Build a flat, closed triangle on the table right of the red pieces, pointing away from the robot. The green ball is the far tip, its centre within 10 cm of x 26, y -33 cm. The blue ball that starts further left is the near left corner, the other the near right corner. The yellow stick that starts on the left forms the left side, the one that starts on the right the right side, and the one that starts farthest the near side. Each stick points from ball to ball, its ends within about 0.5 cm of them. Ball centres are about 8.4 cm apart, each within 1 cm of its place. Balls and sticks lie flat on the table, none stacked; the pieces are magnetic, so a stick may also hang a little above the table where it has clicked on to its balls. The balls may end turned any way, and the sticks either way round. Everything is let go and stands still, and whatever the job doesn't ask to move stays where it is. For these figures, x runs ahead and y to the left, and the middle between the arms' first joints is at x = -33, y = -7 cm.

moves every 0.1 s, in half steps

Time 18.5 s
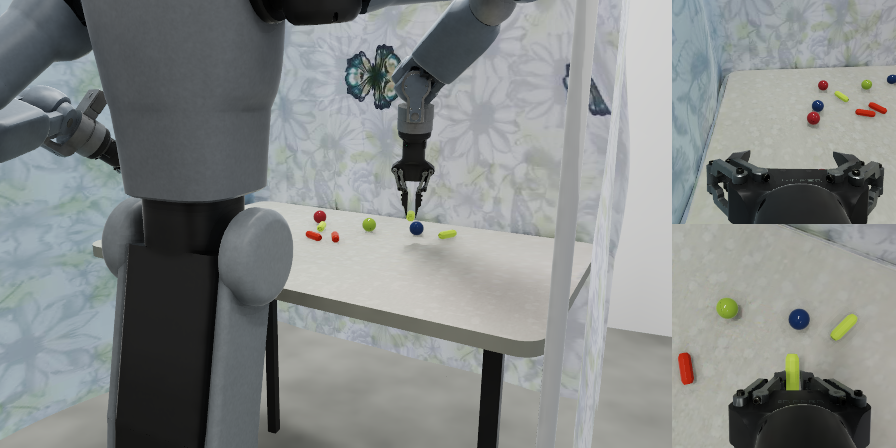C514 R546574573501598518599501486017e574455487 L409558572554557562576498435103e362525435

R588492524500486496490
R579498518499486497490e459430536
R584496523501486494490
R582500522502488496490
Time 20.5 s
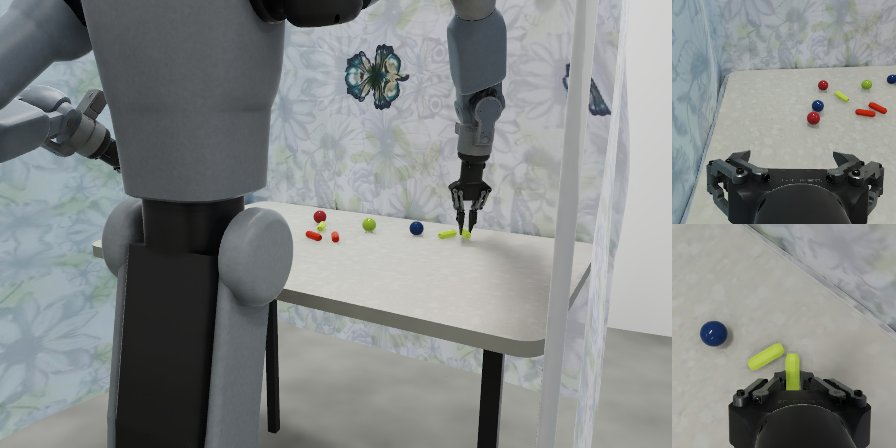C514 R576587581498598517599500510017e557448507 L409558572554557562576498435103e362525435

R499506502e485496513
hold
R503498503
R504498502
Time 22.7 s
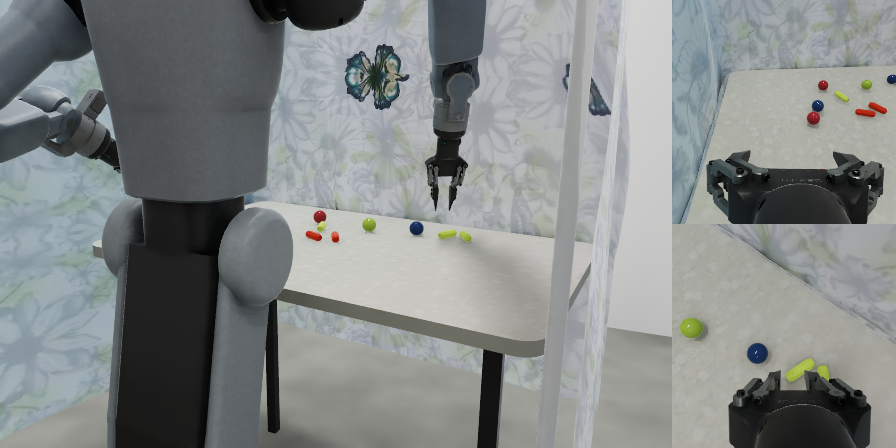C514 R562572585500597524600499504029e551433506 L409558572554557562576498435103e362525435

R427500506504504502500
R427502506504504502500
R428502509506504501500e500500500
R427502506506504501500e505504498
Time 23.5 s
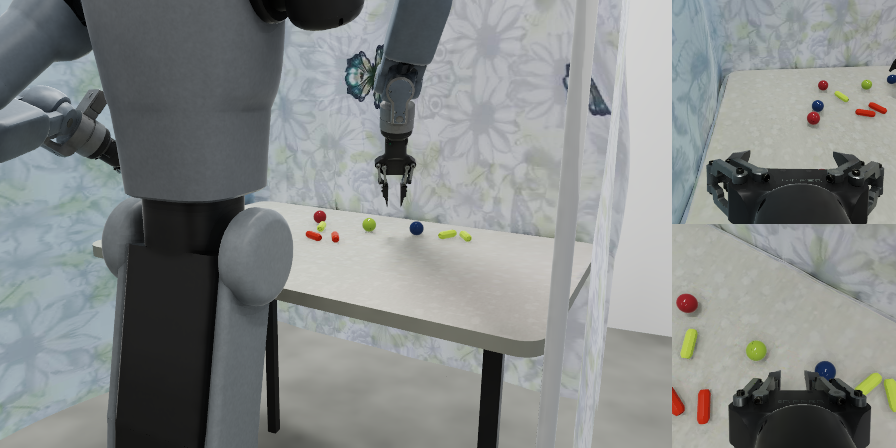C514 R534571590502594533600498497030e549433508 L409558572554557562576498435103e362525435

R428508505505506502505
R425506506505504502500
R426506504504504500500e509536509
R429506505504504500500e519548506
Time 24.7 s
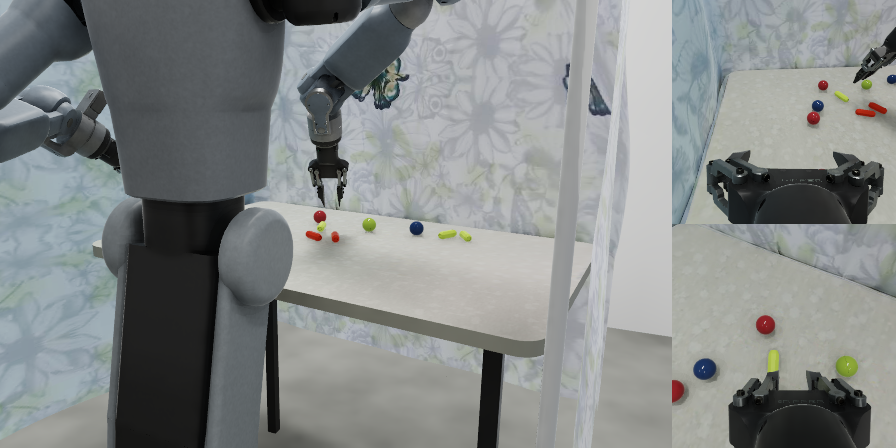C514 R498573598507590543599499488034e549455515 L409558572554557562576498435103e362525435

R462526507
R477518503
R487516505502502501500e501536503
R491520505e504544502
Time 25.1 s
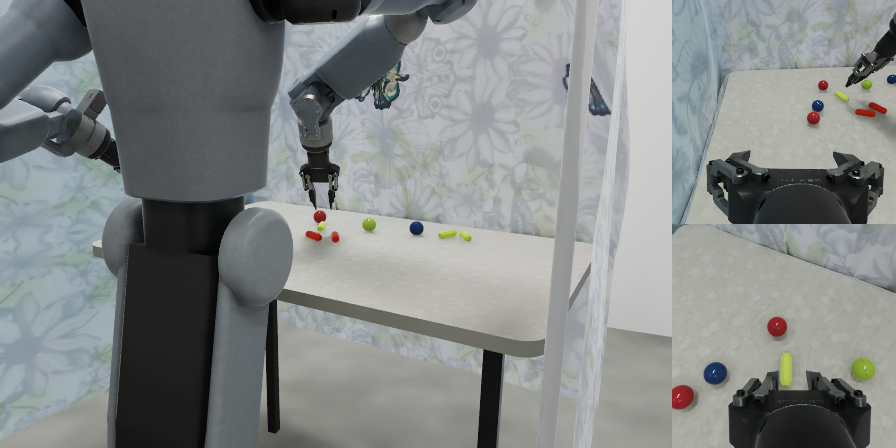C514 R494576600507589544599499487034e549462517 L409558572554557562576498435103e362525435

R488526501
R490518502
R493516501
R493516501e500530500
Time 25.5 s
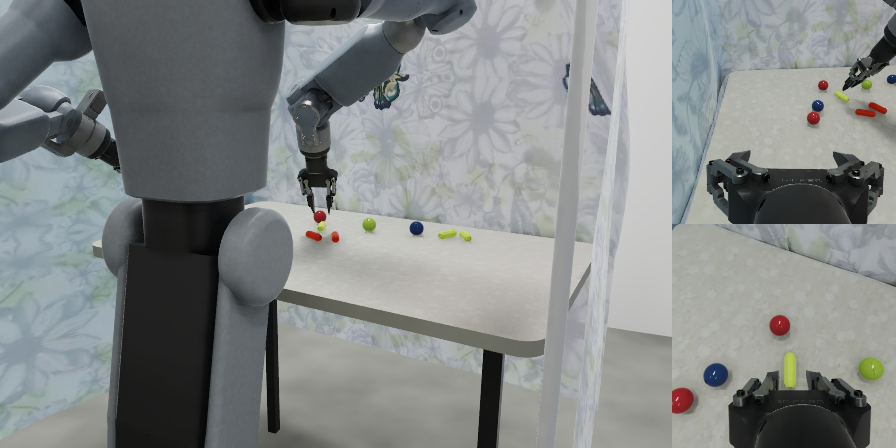C514 R493579601507589545599499487034e548467517 L409558572554557562576498435103e362525435

R495518502e503536499
R496518498
R499516497
R499510497
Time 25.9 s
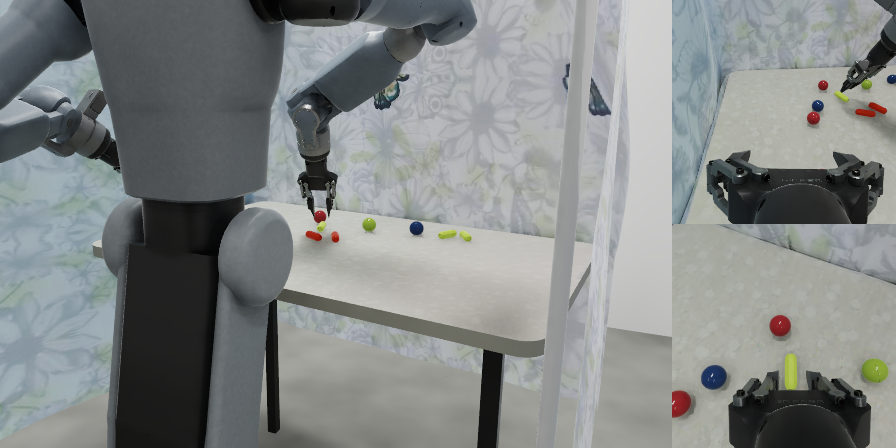C514 R493580602507589544599499486034e549471517 L409558572554557562576498435103e362525435

R495508496e500512500
R495508496e500512500
R498508495
R500506496
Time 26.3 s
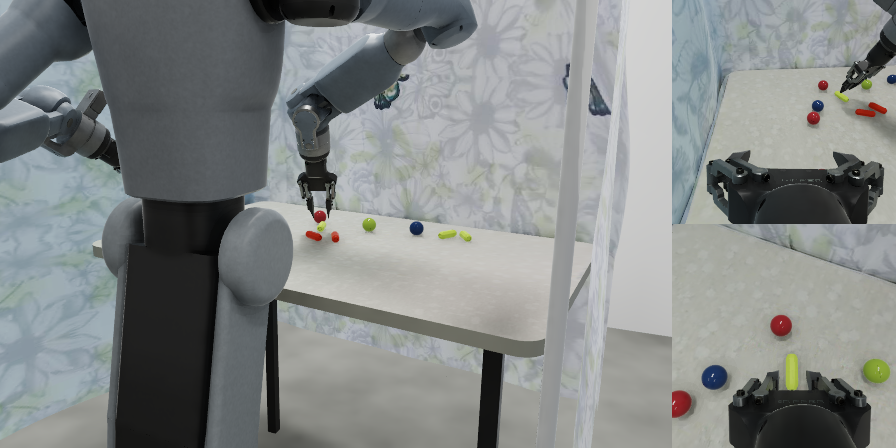C514 R493581602506589544599499487034e549472517 L409558572554557562576498435103e362525435

R498506495
R497506497
R497504497
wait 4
R500514504
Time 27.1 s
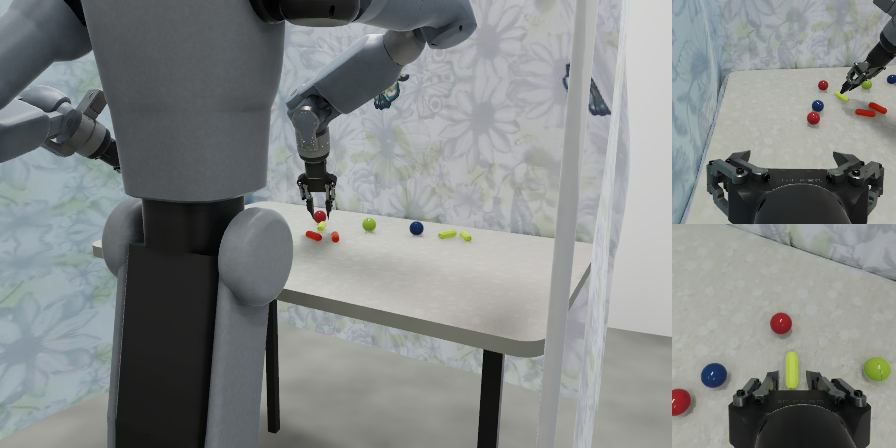C514 R492582602506590544599500487034e549473517 L409558572554557562576498435103e362525435

R501526512
R504530515
R505524513e496540498
R505516509e502538495
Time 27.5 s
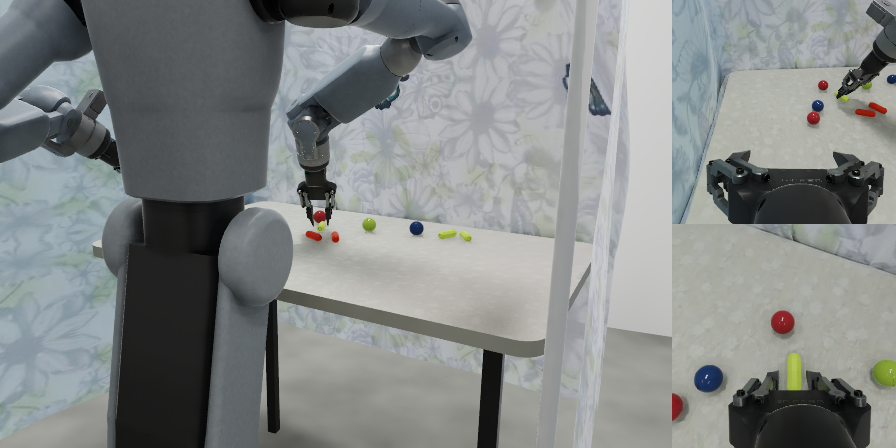C514 R492587604506590544599499487034e547477518 L409558572554557562576498435103e362525435

R505510504
R504500506500502500489
R505498504500502500489
R503498503500502500477
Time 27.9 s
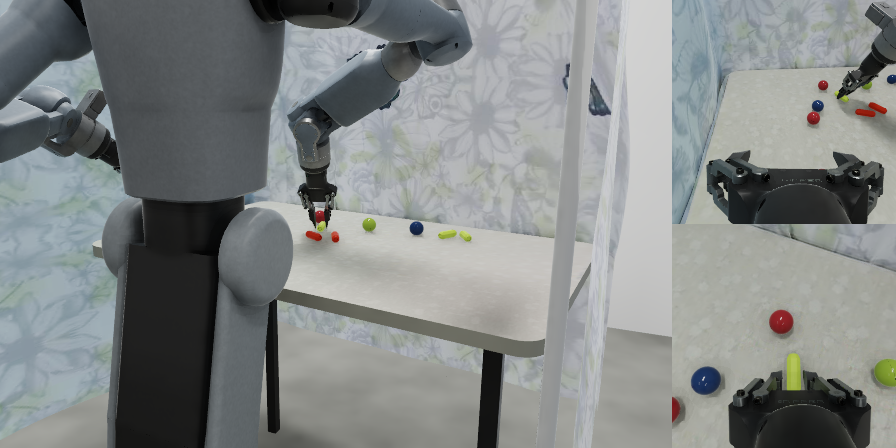C514 R493588604506590544599500486023e548480517 L409558572554557562576498435103e362525435

R502500501501500498483e505518494
R504480502501500498489e511512490
R503464499499498502492
R512444497502488501492
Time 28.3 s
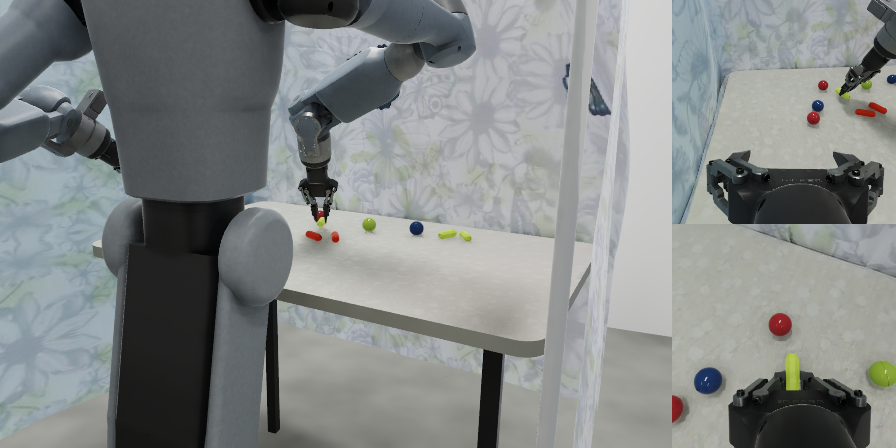C514 R493584604505590543599500488017e550479515 L409558572554557562576498435103e362525435

R525436494503480499492
R543444487501476498490
R552456482500474500490e558464449
R564474476501472498490e556468444
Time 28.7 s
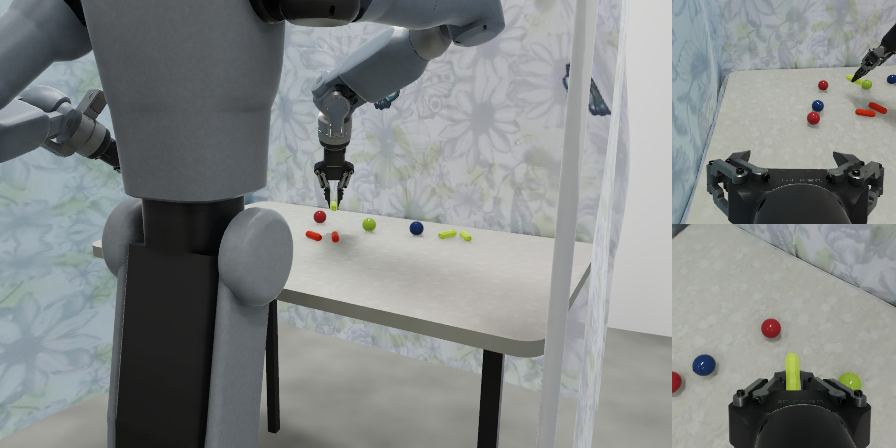C514 R502574601497590544600500506017e560471507 L409558572554557562576498435103e362525435

R566484475501472498490
R567492473500472500490
R571494475500472500490
R571498473501472498490e528452458
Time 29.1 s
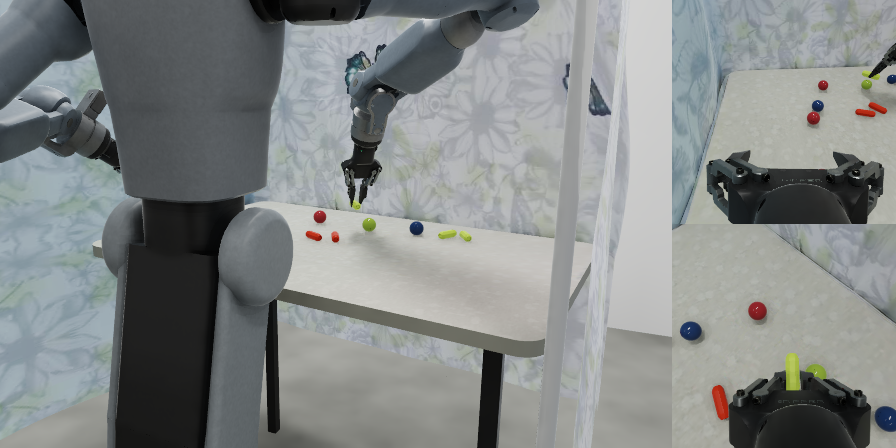C514 R514573595487590542596501527017e569466496 L409558572554557562576498435103e362525435

R571498475501472498490e519446467
R576496477502472496490
R580496479502472496490
R575498479501472498490
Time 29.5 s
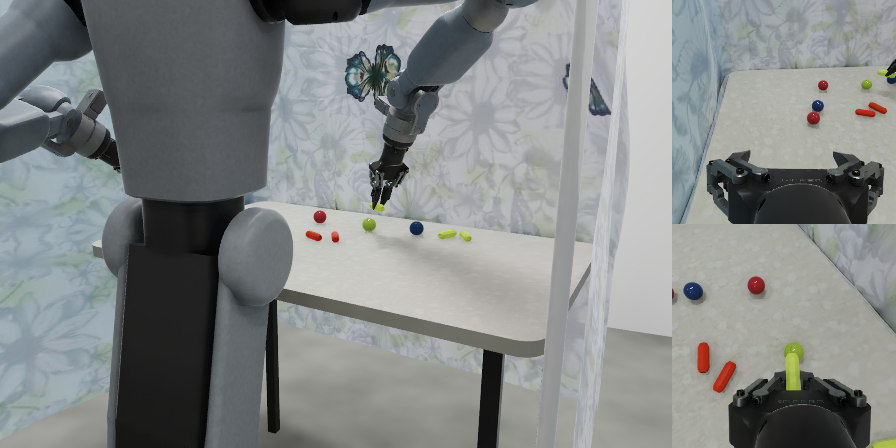C514 R527573590478590538588500548017e573458490 L409558572554557562576498435103e362525435

R575498479501472498490e506468481
R579498481501472498490e502470486
R579496481502472496490
R581498482503474497490
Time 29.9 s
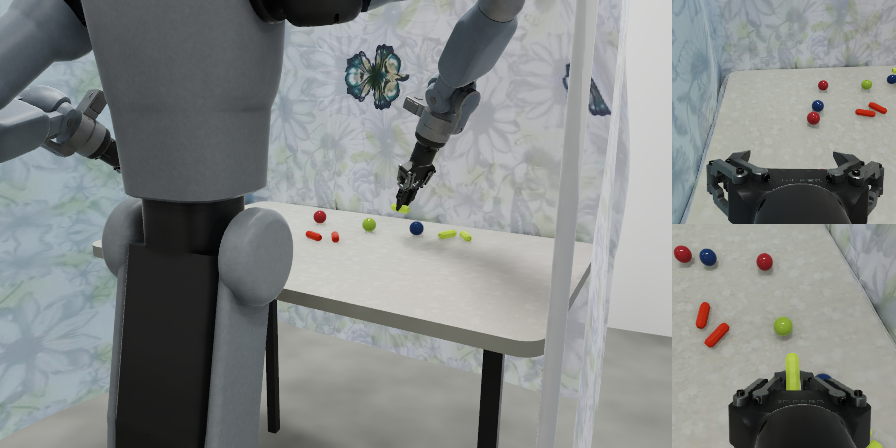C514 R540572584470590533575500566017e574453486 L409558572554557562576498435103e362525435

R578500478501474498490
R580502479501474498490
R578500483502474496490
R579510481502476496490e508528493
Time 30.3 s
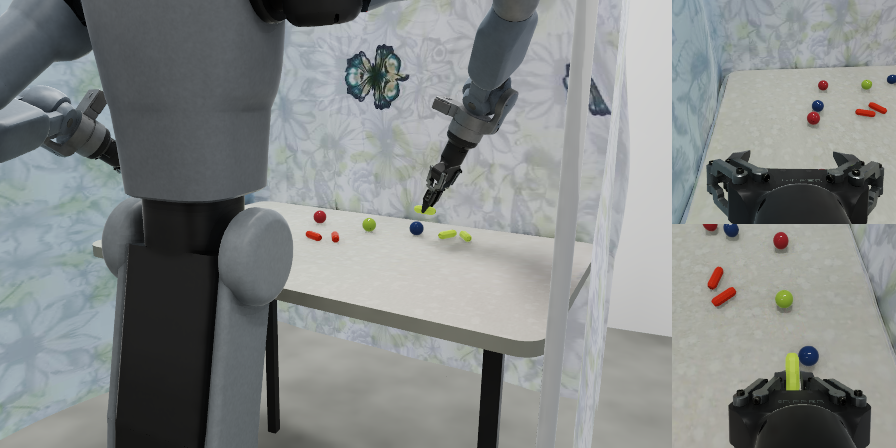C514 R554573579464590526560500580017e574454485 L409558572554557562576498435103e362525435

R573520478501476498490e508538497
R546514490500488500490
R537520495501490498490
R528528495503484499490
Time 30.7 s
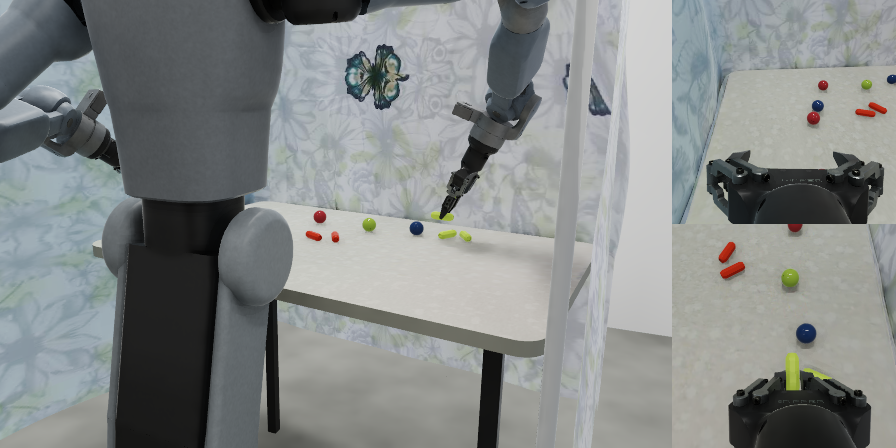C514 R562576576461589522549500587017e575459486 L409558572554557562576498435103e362525435

R535534491501486498490
R527530494501490498490
R515526500501492498490
R509524500498494499490
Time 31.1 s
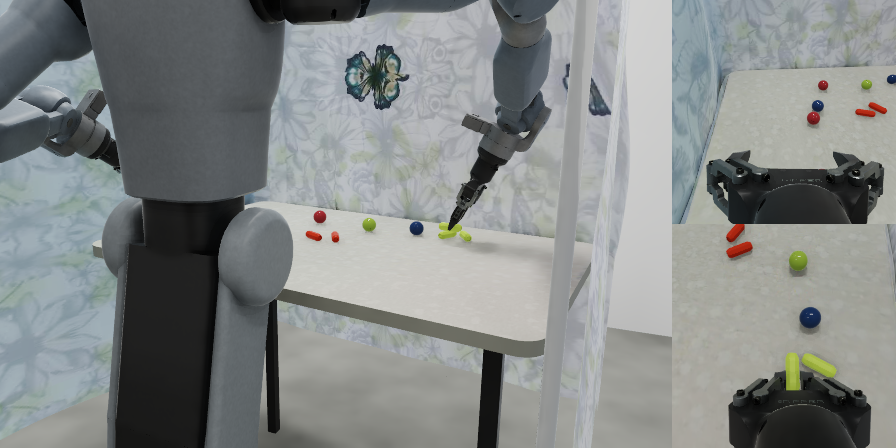C514 R566582575460589519543500591017e574464489 L409558572554557562576498435103e362525435

R506518501
R505514502
R503514503
R500514504
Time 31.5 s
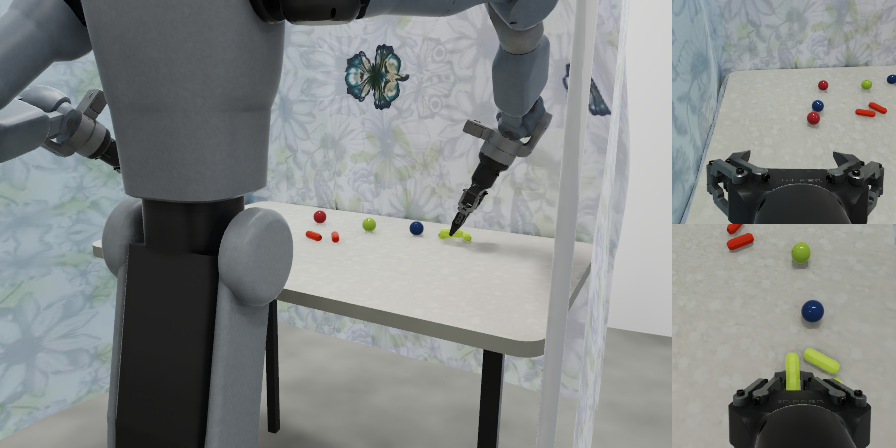C514 R567585574460590518542501591017e573466490 L409558572554557562576498435103e362525435

R500510504
R500508504
R500510504
R500508504
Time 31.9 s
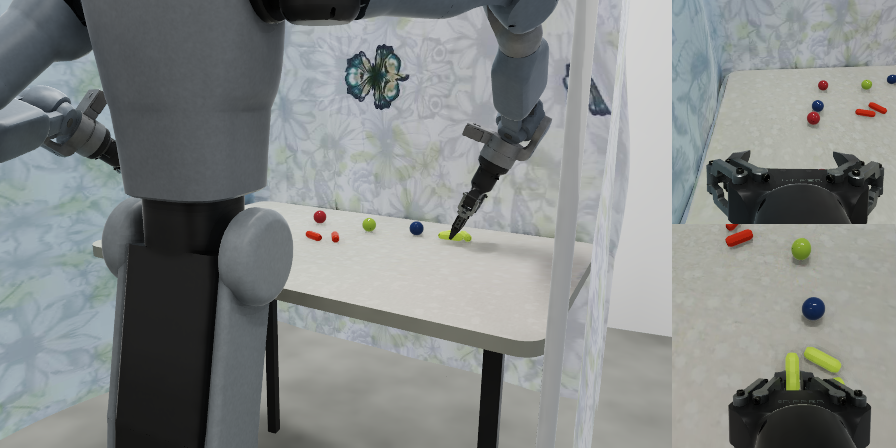C514 R567587574460590518542501591017e573467491 L409558572554557562576498435103e362525435

R502504505
R502500505
R500500504e503506493
hold
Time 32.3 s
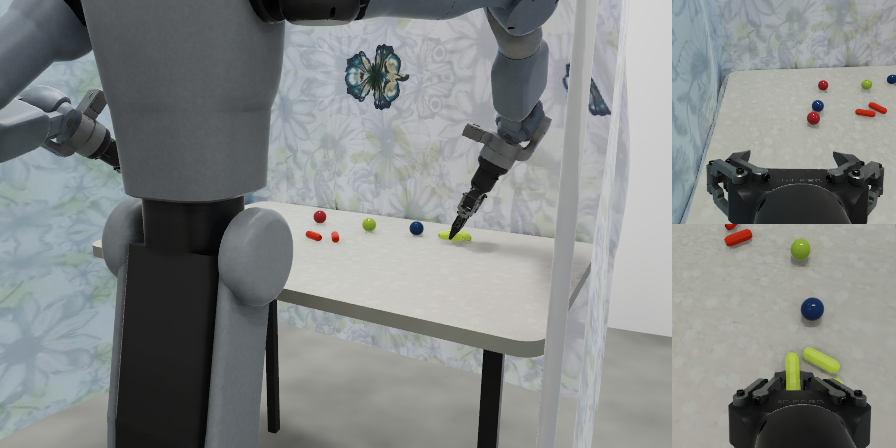C514 R567586575460590518542500591017e573468491 L409558572554557562576498435103e362525435

hold
hold
hold
R506506501
R510510502
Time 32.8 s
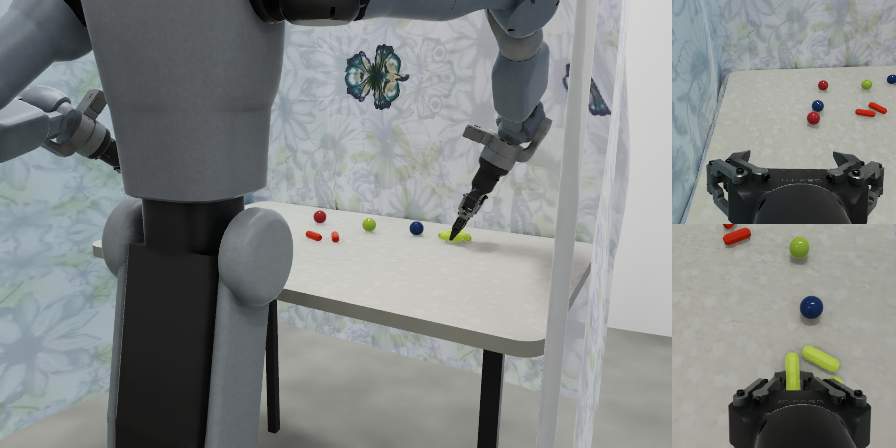C514 R568587575460590518542500591017e573469490 L409558572554557562576498435103e362525435

R506506501503498499514
R499500502502498501514
R497498501500498500512
hold
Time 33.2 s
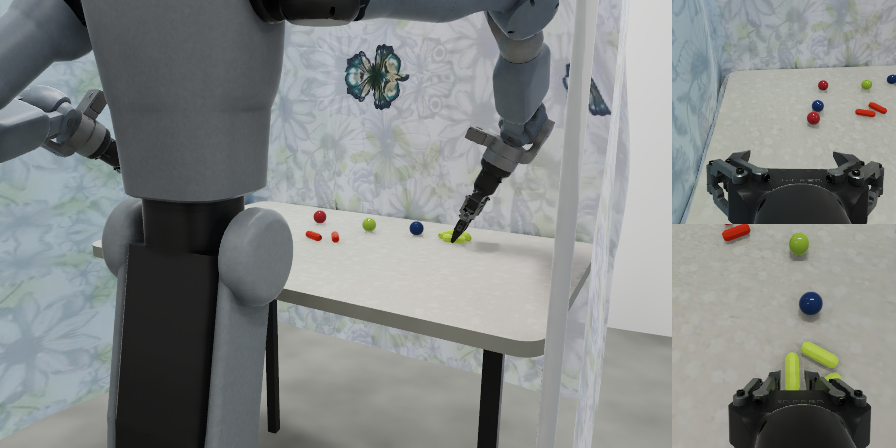C514 R568588575460590519542500591030e573469490 L409558572554557562576498435103e362525435

R497480503
R497462501
R487446505
R476440505501500503500
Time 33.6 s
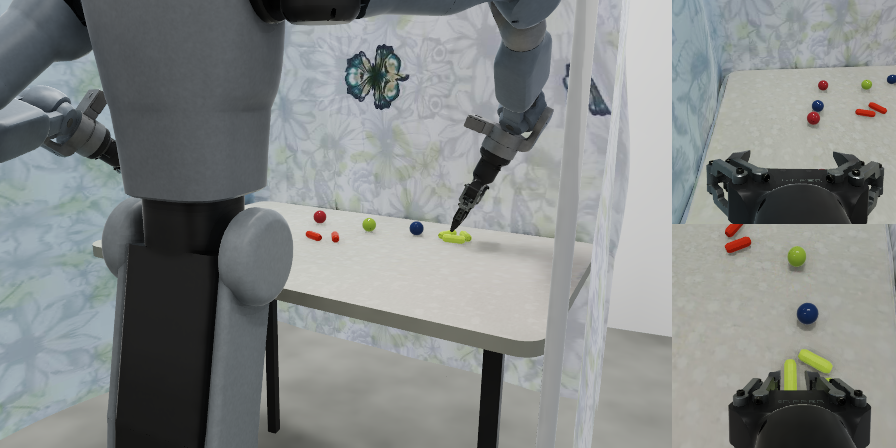C514 R567580576460590519542499591030e574465489 L409558572554557562576498435103e362525435

R454446510e509472480
R444456512
R429470516
R428478518503498503500
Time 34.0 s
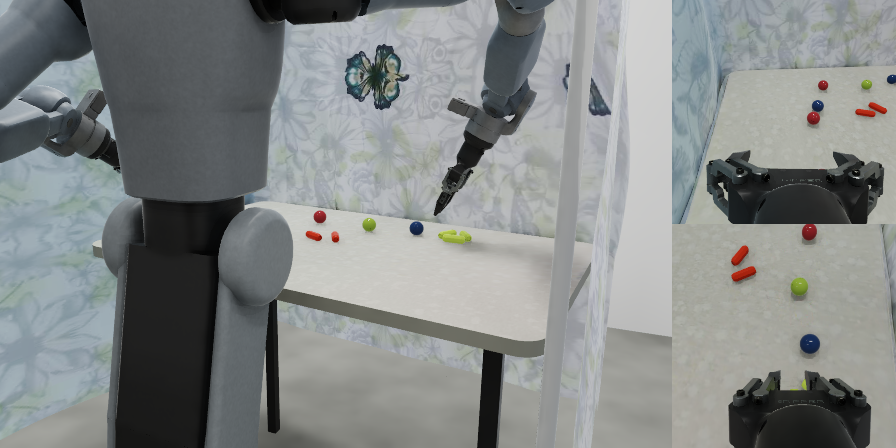C514 R557573578459589520542499591030e575460487 L409558572554557562576498435103e362525435

R426488517503498503506
R426494517501498503506
R424496518501498503507e496512509
R426498519e496518509
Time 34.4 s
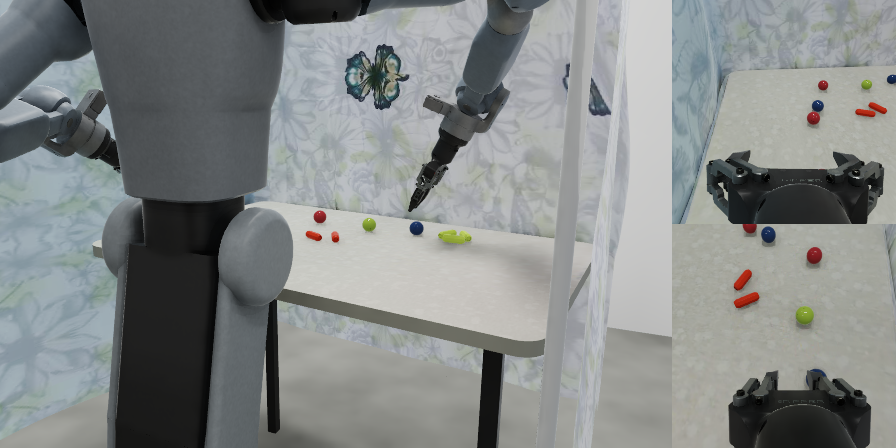C514 R544571582458588521542499591037e574460488 L409558572554557562576498435103e362525435

R426500517500498504500
R426502517
R426500519501498503500
R426500517
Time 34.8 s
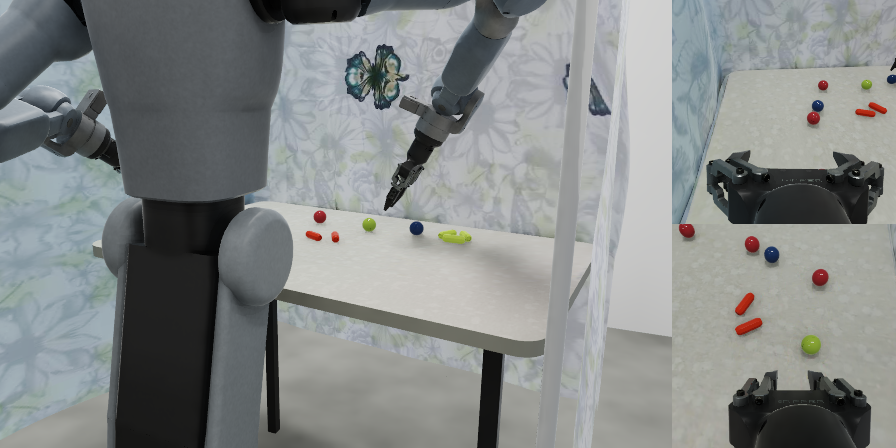C514 R530571586457588521542499591038e572462492 L409558572554557562576498435103e362525435

R427500515500498504506
R425500516500498504506e491522516
R429502516501500503506e492526514
R425500516
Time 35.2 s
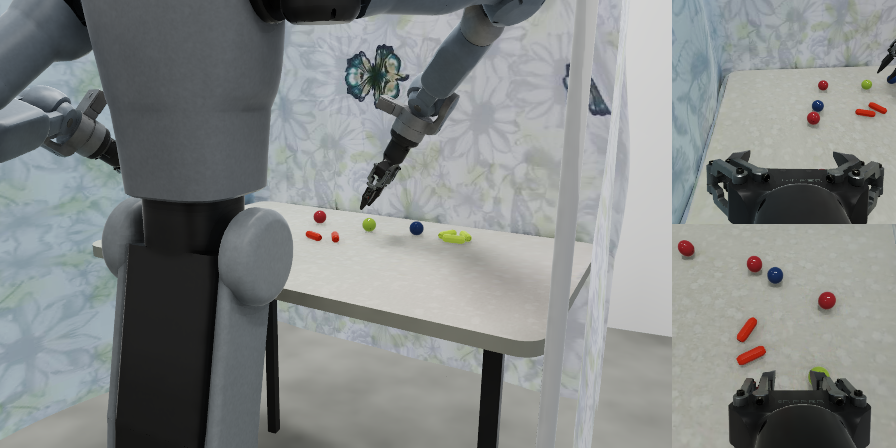C514 R516572590455587521542499591044e569465496 L409558572554557562576498435103e362525435

R425498516501498503500
R425498516
R429500516501500503505
R429500516500500504505e484526521
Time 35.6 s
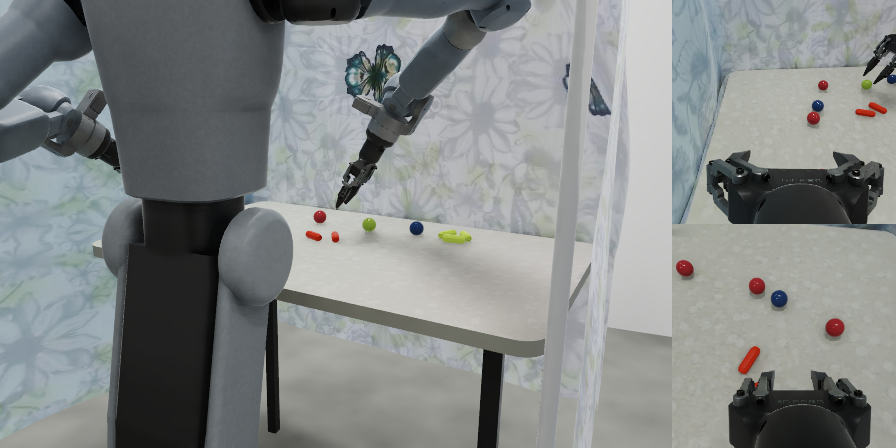C514 R503571594454586522542499591047e566467501 L409558572554557562576498435103e362525435

R429500516e481528522
R428500518501498503500
R429500521
R432504520501500503500
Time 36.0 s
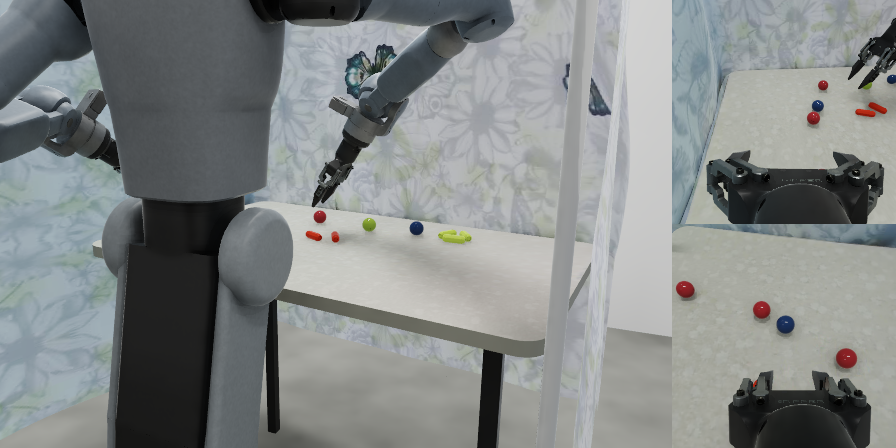C514 R488572597452585522541499591049e561471506 L409558572554557562576498435103e362525435

R432508520
R434512519501500503500
R459506512
R471512511
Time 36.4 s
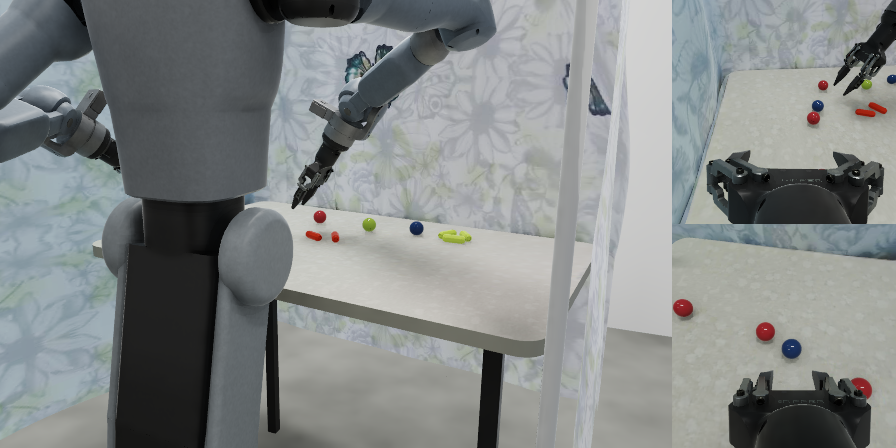C514 R478574600451584522541499591049e556474511 L409558572554557562576498435103e362525435

R471514515
R460516510
R477508507
R488508508501502503500
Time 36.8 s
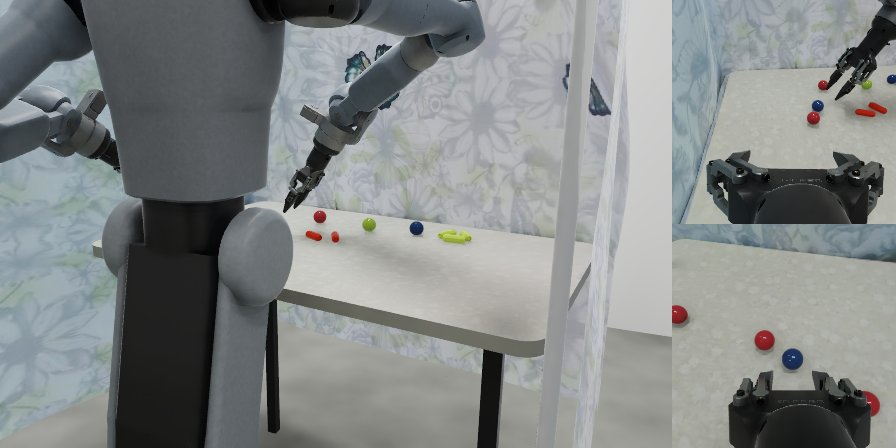C514 R473576602451584523541499591049e552476514 L409558572554557562576498435103e362525435

R486510507
R482512505
R484508506
R489506506
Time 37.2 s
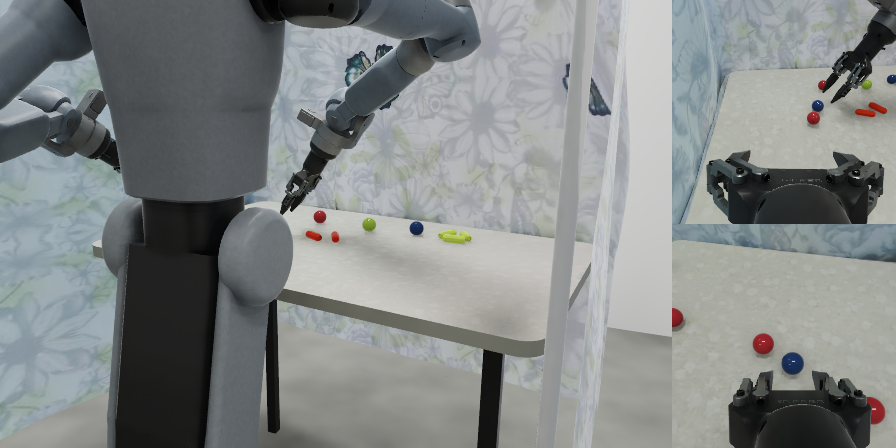C514 R470578603451584523541499591049e551478515 L409558572554557562576498435103e362525435

R491508505
R489508504
R491508505
R491508505
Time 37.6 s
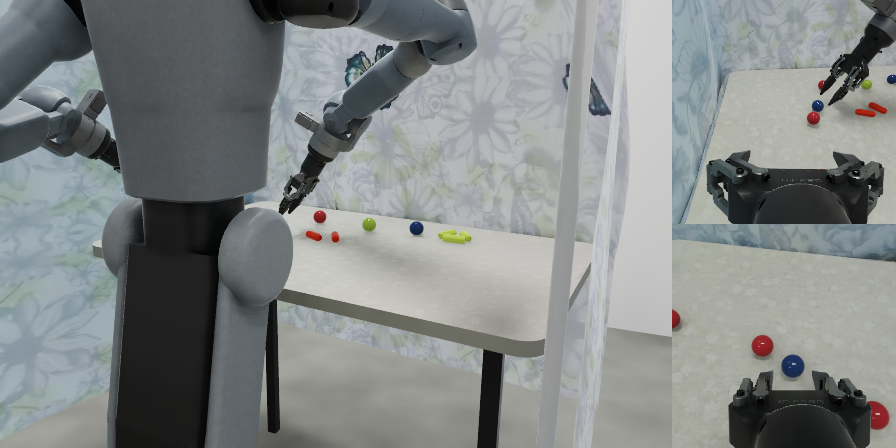C514 R469580603450584523541500591049e549479516 L409558572554557562576498435103e362525435

R494506504
R497502501
hold
hold
R491512505
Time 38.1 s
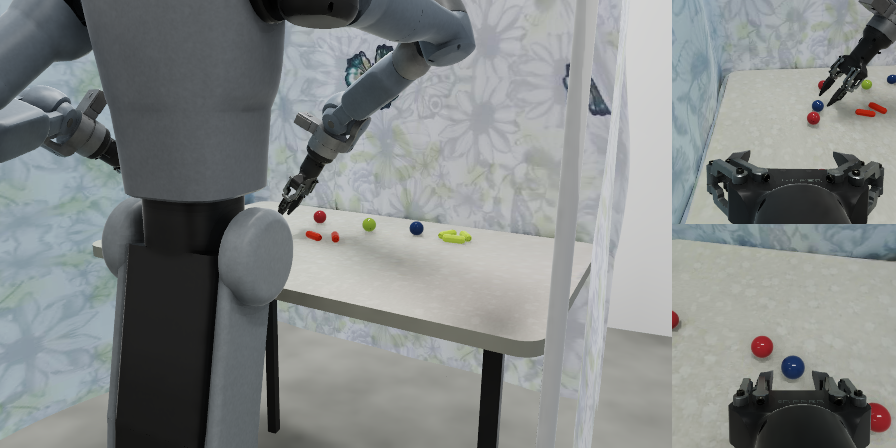C514 R468581604450584523542499591049e548480516 L409558572554557562576498435103e362525435

R484526510
R481530509
R485528509
R492518507
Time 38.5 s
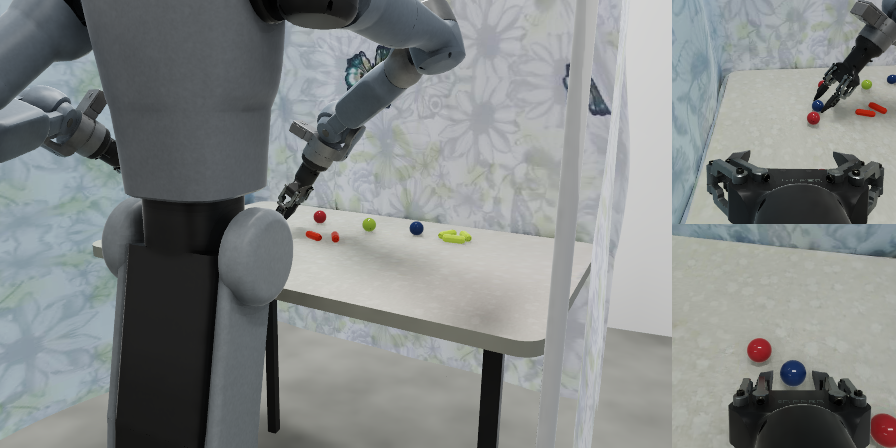C514 R465586605450584523541500591049e545483518 L409558572554557562576498435103e362525435

R497510503
R499504502500500500488
R499502502500498500488
R497502501500498500477
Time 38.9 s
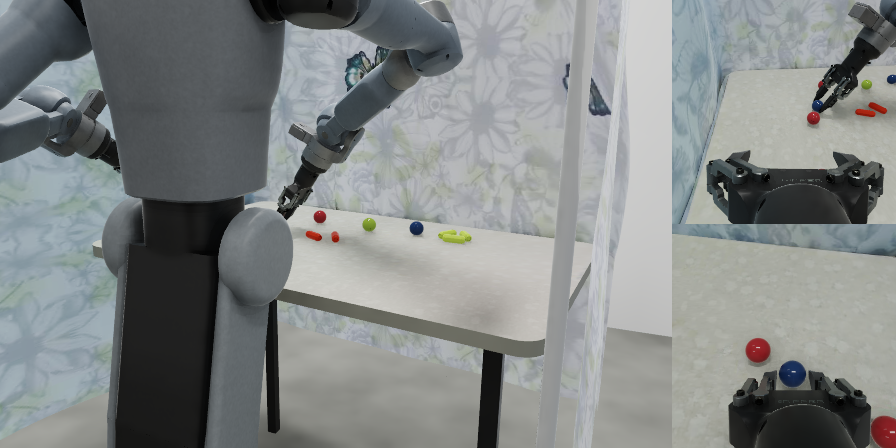C514 R465586606450584523541500591037e544484518 L409558572554557562576498435103e362525435

R498502499500500500483e502512496
R501484498500500500489e510502493
R500466496500500500490
R512444497500498500490
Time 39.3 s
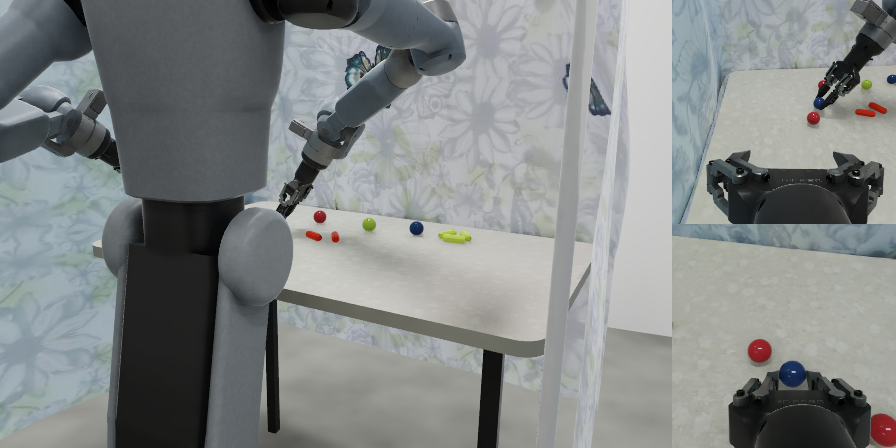C514 R465583605450584523541500591034e546483517 L409558572554557562576498435103e362525435

R522436495502496501490
R544446489502496501490
R551458484500494500490
R559474481500494500490
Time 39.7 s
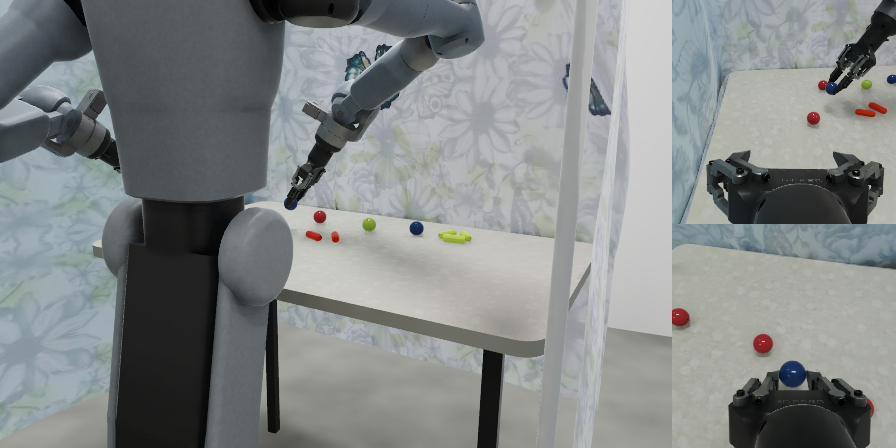C514 R474573602449583521538500592034e553476513 L409558572554557562576498435103e362525435

R564482481501494498490
R569494479
R566494481500494500490e535502467
R566498480500494500490e533508467
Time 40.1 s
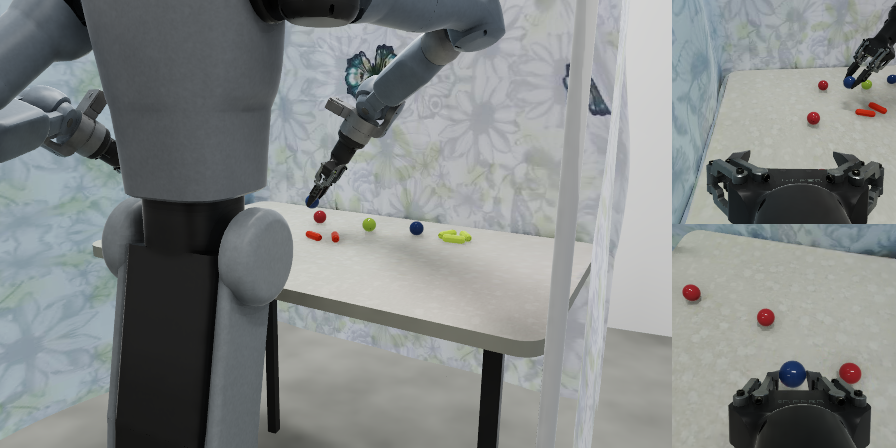C514 R488572598449584519534500594034e560474507 L409558572554557562576498435103e362525435

R566498481502496501490
R567498482500494500490
R566500480500494500490
R571498484501496498490
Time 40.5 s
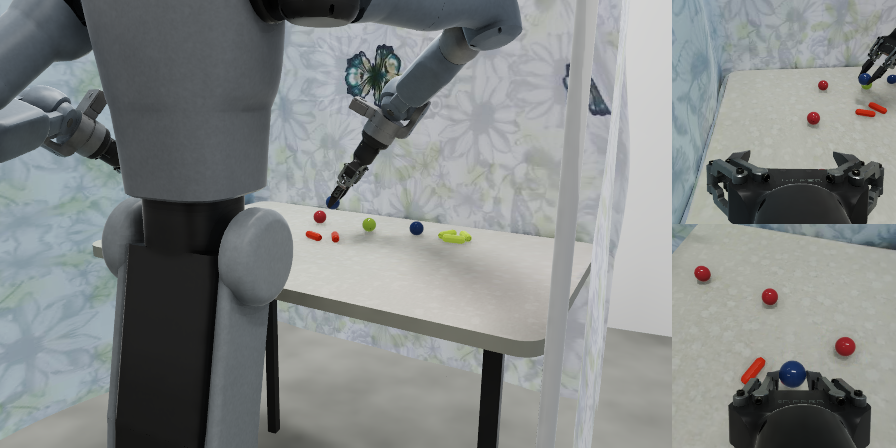C514 R500572594448583517531500595034e565474501 L409558572554557562576498435103e362525435

R574500481501496498490
R571498484501494498490e522510470
R572500482e519514471
R568498485499496502490
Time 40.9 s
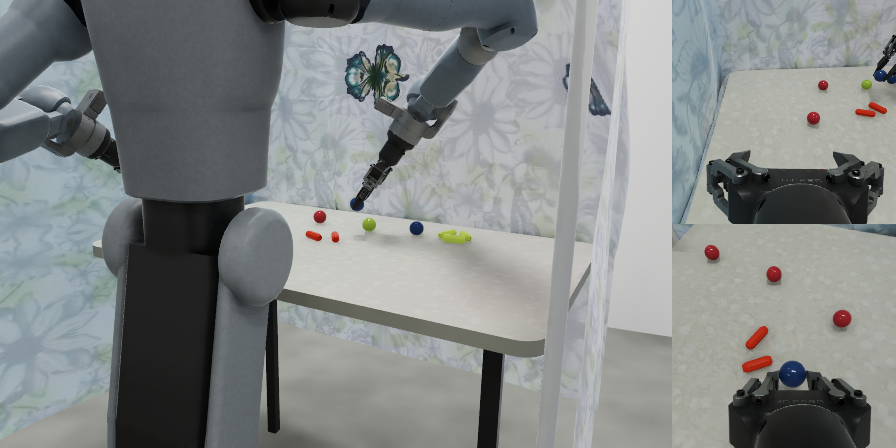C514 R514571589447584515527500596034e569474496 L409558572554557562576498435103e362525435

R569498483
R573500485501496498490
R575502479501496498490
R574500481501496498490
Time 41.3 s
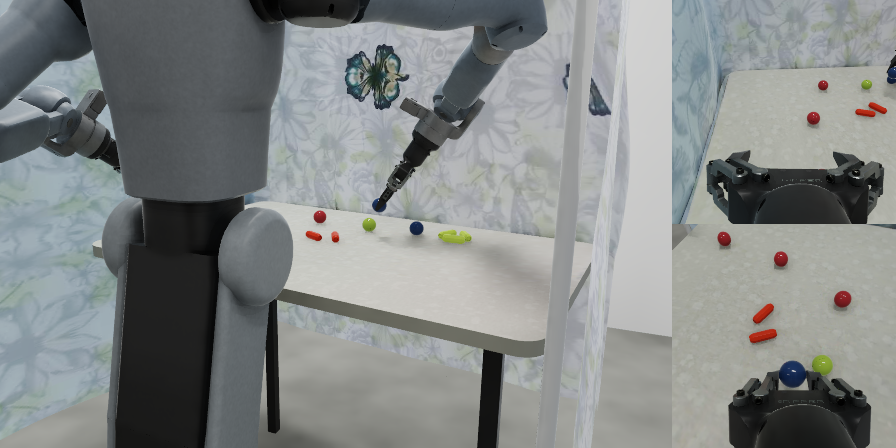C514 R527571585446583513523499597034e572475492 L409558572554557562576498435103e362525435

R574500481501496498490e511514481
R574504483501496498490e507518484
R571508484500496500490
R570516486
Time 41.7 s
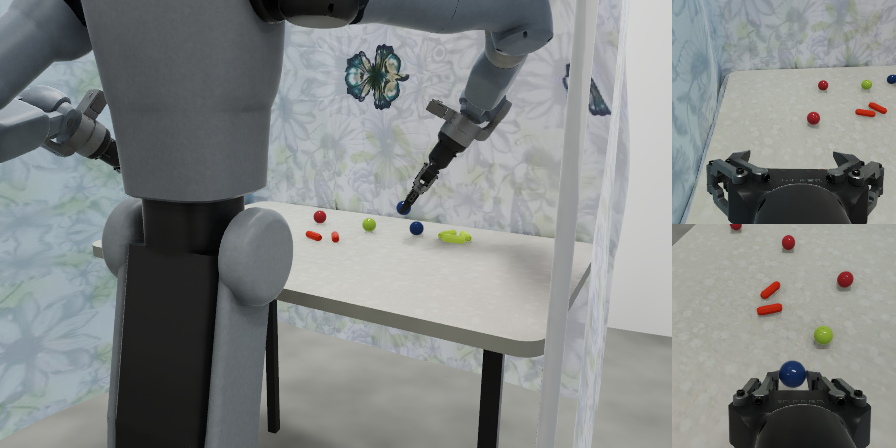C514 R541572581446583511519499598034e573477489 L409558572554557562576498435103e362525435

R572522486500498500490
R545516492
R537520497499500497490
R529524498500496500490
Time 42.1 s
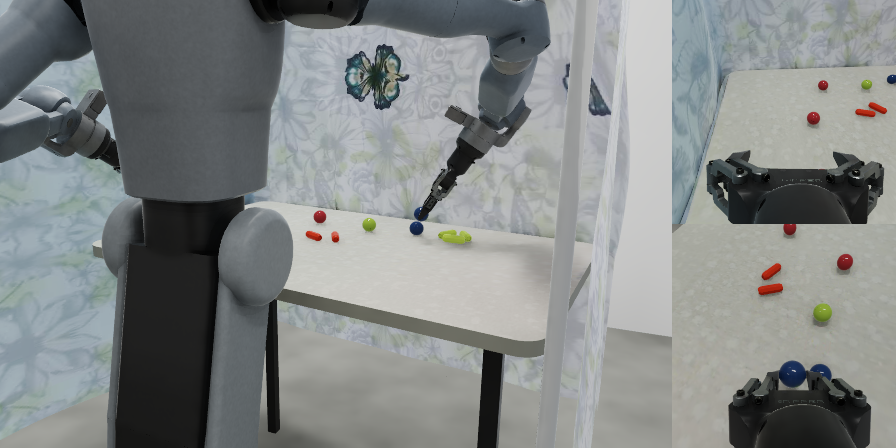C514 R550576580446583510517499598034e572479490 L409558572554557562576498435103e362525435

R534528493
R529528498
R519522502
R511520500500498500490
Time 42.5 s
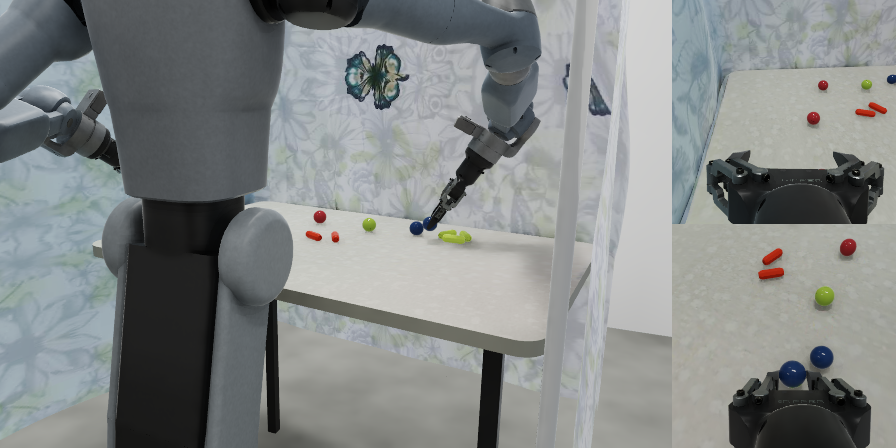C514 R555581579446583510517499599034e570483493 L409558572554557562576498435103e362525435

R511514500
R508512501
R506512501
R506512501
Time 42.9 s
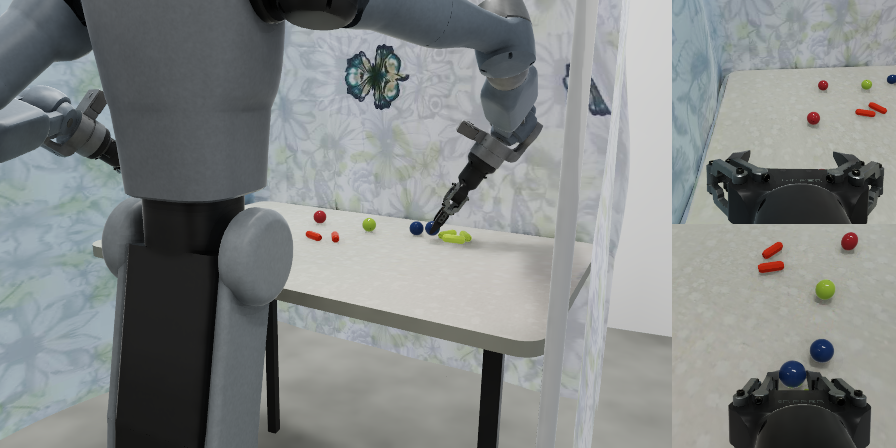C514 R556584579446583510516499599034e569485494 L409558572554557562576498435103e362525435

R504508500e493496510
R504506502e495494511
R509508500
R506506501
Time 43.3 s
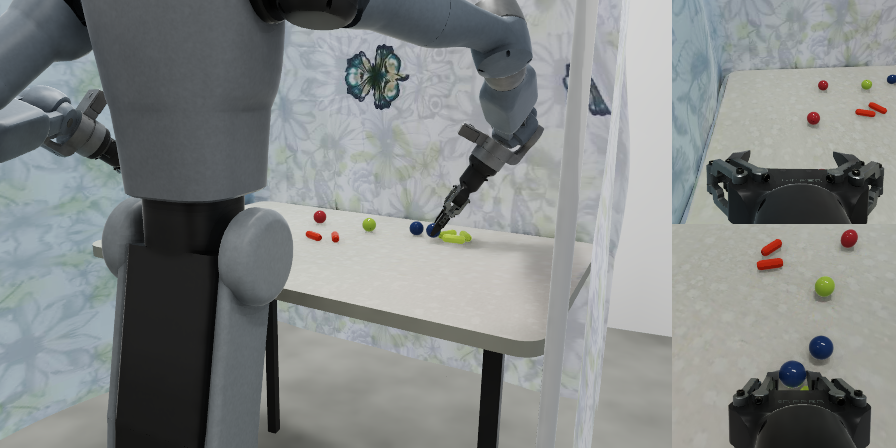C514 R557585579445583510516499599034e567485496 L409558572554557562576498435103e362525435

R503504499
hold
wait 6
R503502499
R506506501
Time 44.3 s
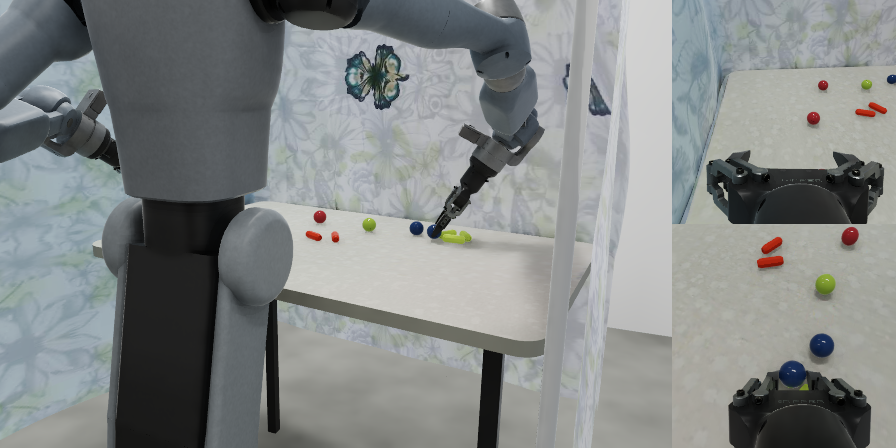C514 R557586579446583509516499599034e567485496 L409558572554557562576498435103e362525435

R506504501500500500514
R502500501500500500513
R500498500500500500511
R499498502
